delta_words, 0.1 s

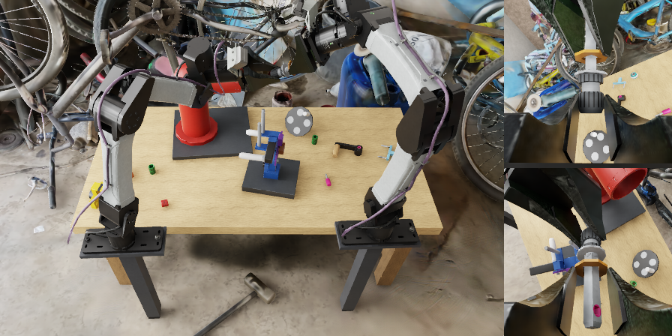R 112 620 889, -78 54 32, 42 7 90, 36. L 63 657 905, 99 -14 -7, 1 49 -87, 28. Camera 1402, 0 75 66, 100 0 0

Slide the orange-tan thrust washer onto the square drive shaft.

R left 9 down 5 away 8 tipnear 2 cw 1 tipleft 1 close 36 L tipaway 0 close 28
